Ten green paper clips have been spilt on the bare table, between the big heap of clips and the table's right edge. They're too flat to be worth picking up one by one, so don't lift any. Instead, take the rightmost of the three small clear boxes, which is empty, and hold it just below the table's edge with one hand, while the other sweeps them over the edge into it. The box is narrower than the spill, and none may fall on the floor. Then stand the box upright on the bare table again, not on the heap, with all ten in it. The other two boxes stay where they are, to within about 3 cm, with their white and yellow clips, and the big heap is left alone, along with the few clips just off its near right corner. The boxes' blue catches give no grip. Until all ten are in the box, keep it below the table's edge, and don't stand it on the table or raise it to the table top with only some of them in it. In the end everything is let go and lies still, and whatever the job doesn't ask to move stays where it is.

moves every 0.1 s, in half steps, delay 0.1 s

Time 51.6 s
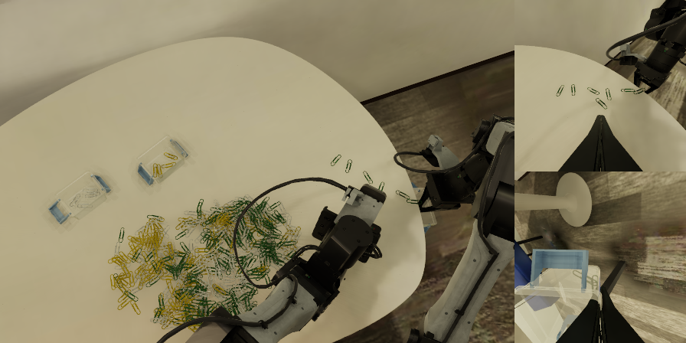C568 R583795348452587486585550515002 L548759340543548577587500451000

L516544591510500498500
L517556563509504500500
L511574535506506501500
L506590514503506504500
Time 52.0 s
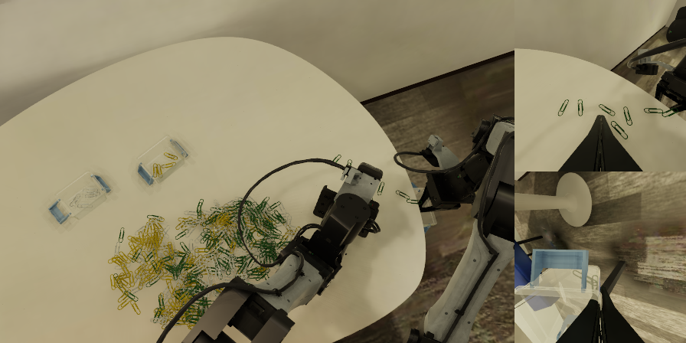C568 R583795348452587486585550515002 L549764352540545580589501454000

L505592507501506503500
L505588507501506503500
L508586506
L513586500496506507500
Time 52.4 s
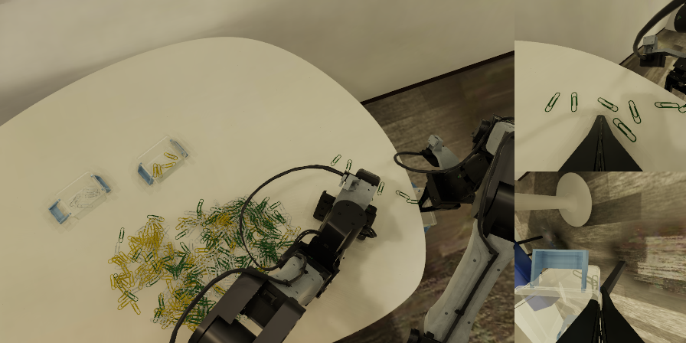C568 R583795348452587486585550515002 L551773353542540581589501454000

L518586491492506512500
L522586484485504515500
L529586479485504517500
L534588477483504516500
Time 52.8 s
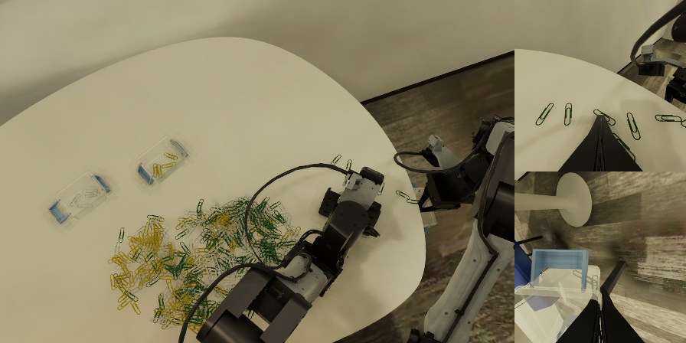C568 R583795348452587486585550515002 L554773356543535584589501454000

L533588474483504516500
L532588478481504515500
L529588479483502516500
L529588479482502518500
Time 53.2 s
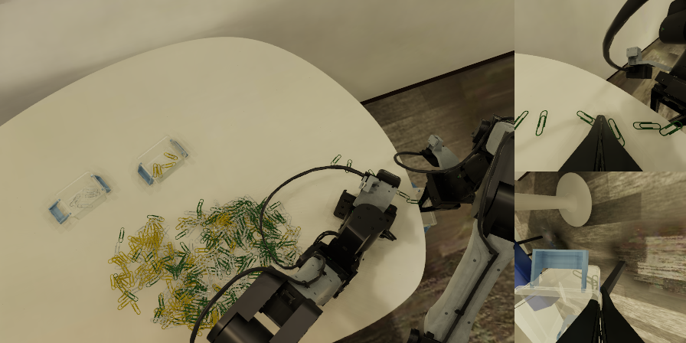C568 R583795348452587486585550515002 L561773354544535583588501453000

L529588479482502518500
L529588479482502518500
L529588479483500516500
L526588480483500516500
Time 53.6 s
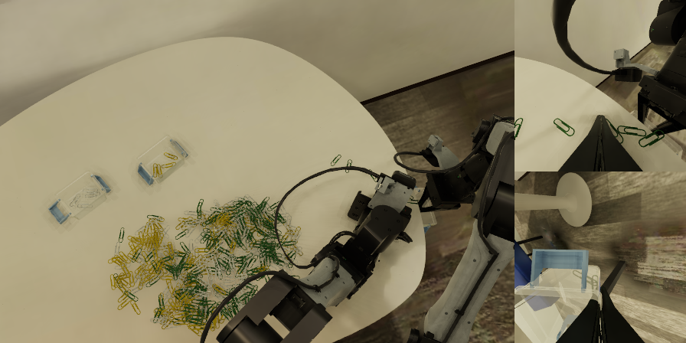C568 R583795348452587486585550515002 L567773354544535583588501453000

L526588480483500516500
L526588480483500516500
L528588481485502517500
L528588481485502517500
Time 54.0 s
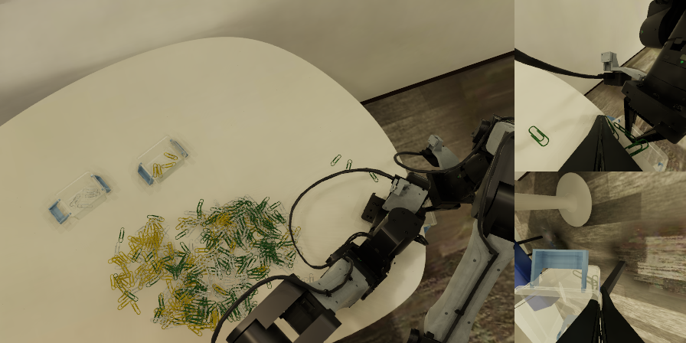C568 R583795348452587486585550515002 L573773353543535583589501454000

L528588481485502517500
L528588481486500518500
L528588481486500518500
L505542482486500518500
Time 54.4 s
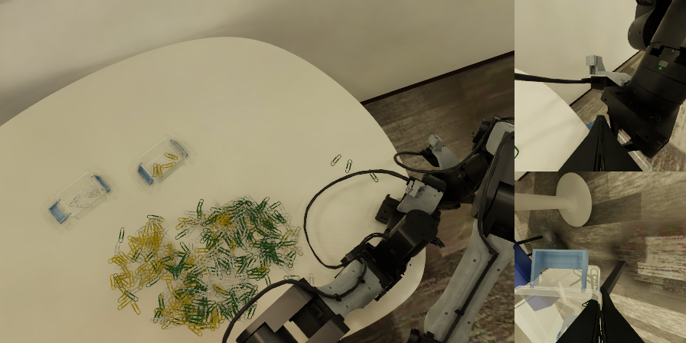C568 R583795348452587486585550515002 L579773352543535584589501454000

L483498485485502517500
L449466485484504514500
L421436488485506512500
L413432485488506505500
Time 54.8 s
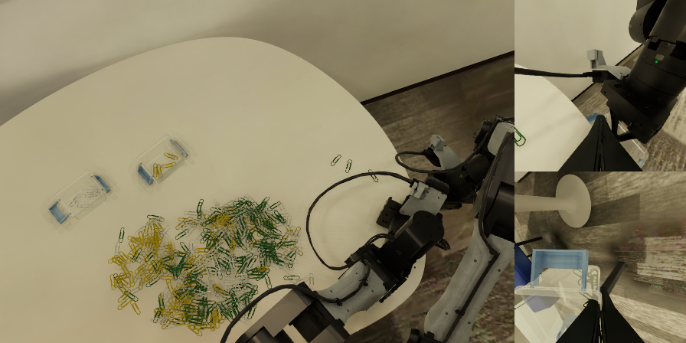C568 R583795348452587487586549515002 L577771349540542582589504454000

L411442485490506502500
L421470475489508503500
L447496472490510506500
L460502473491510504500
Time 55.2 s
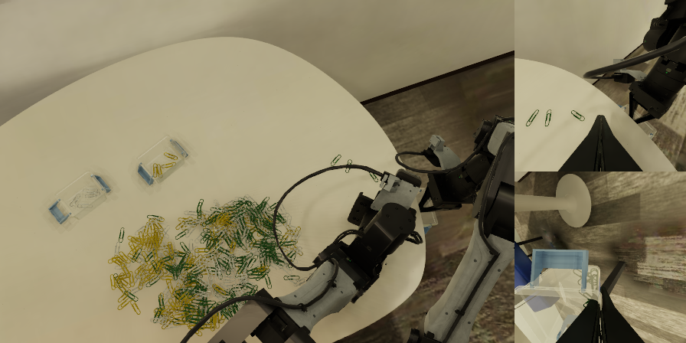C568 R583795348452587486586550515002 L562760346540545580589503455000

L466498478493510505500
L462494483494508503500
L465486489496508503500
L471488492496508503500
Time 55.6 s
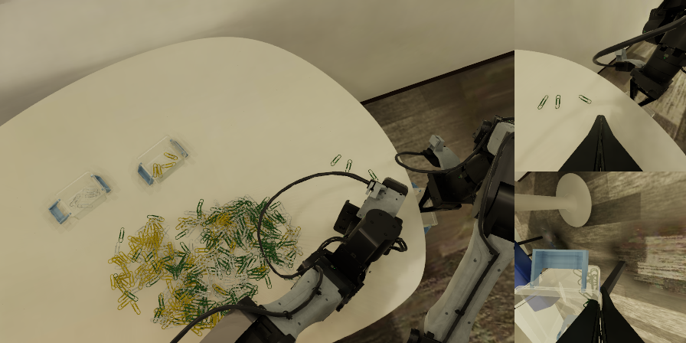C568 R583795348452587486585550515002 L557760342541548577588502452000

L477494493495508504500
L481500493495508504500
L482504491495506504500
L480504490495506504500
